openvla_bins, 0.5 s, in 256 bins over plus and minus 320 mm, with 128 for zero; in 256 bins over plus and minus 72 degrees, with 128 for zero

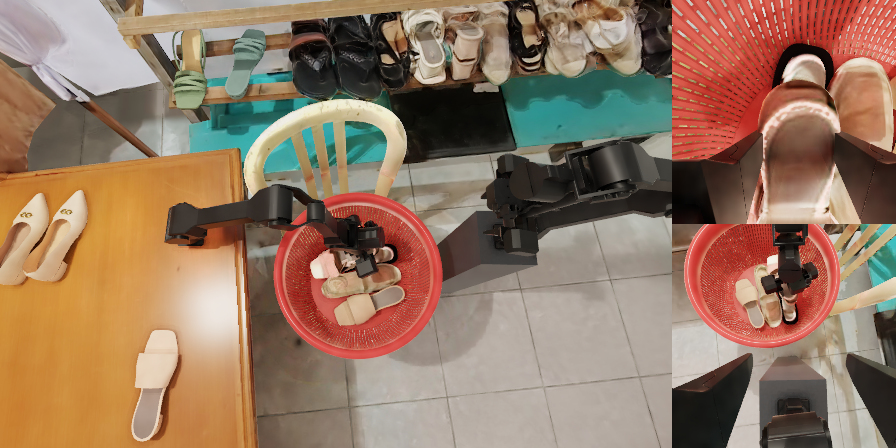R 306 -20 748, -40 23 89, 4 -96 27, 71. L 94 80 1166, 39 20 90, 31 89 -34, 44. Camera 921, -1 -27 -96

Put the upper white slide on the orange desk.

128 128 128 128 128 128 210 133 168 71 135 144 166 0
